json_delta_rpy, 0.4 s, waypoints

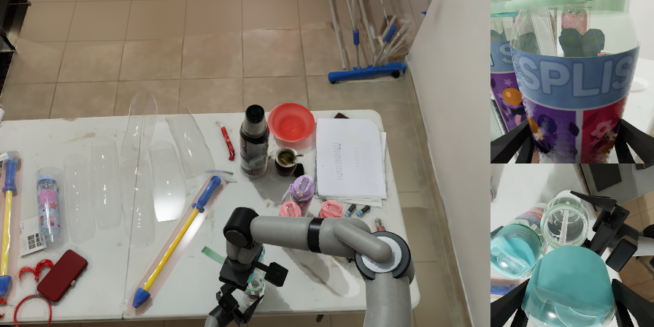R 313 50 274, -1 -1 -100, -92 39 1, 65. L 309 24 96, 66 -75 -6, -75 -66 0, 65. Camera 20 31 1354, 48 1 -88, 0 -100 -1

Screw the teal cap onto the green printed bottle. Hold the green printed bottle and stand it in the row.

{"right": {"position": {"x": 1.9, "y": 5.9, "z": 2.8}, "rotation": {"roll": 0.3, "pitch": -0.3, "yaw": -0.5}, "grip": 0.33}, "left": {"position": {"x": -2.5, "y": -1.4, "z": -2.1}, "rotation": {"roll": 0.0, "pitch": 0.4, "yaw": -0.6}, "grip": 0.33}}
